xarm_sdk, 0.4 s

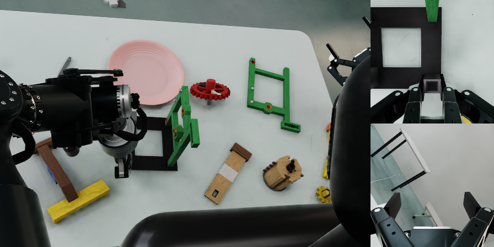R 515 -414 273, 94 33 1, 17 -51 84, 87. L 329 55 20, -1 -26 -97, -100 8 -1, 25. Camera 3 203 857, 42 -30 -85, -15 -95 27
right.set_servo_cartesian([514.7, -413.6, 273.1, 89.5, -32.6, 109.4])
right.set_gripper_position(850)
left.set_servo_cartesian([328.9, 54.5, 20.4, -179.4, -14.9, -94.5])
left.set_gripper_position(247)

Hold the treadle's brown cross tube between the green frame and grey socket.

right.set_servo_cartesian([514.6, -413.8, 273.3, 89.5, -32.6, 109.4])
left.set_servo_cartesian([316.1, 46.6, 20.4, -179.6, -15.3, -89.8])
left.set_gripper_position(88)
